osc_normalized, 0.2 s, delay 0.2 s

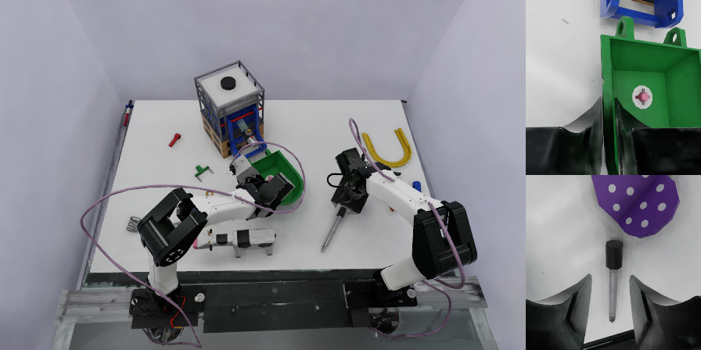R 264 -233 61, 27 -14 -95, -51 -86 -2, 40. L 340 51 81, 82 24 -52, 46 -81 36, 10. Camera -169 60 981, 52 -3 -86, -3 -100 2

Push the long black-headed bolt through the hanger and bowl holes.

[0.001, 0.001, -0.026, 0.000, 0.000, 0.000, 0.12, -0.011, 0.003, -0.003, 0.000, 0.015, -0.004, 1.00]
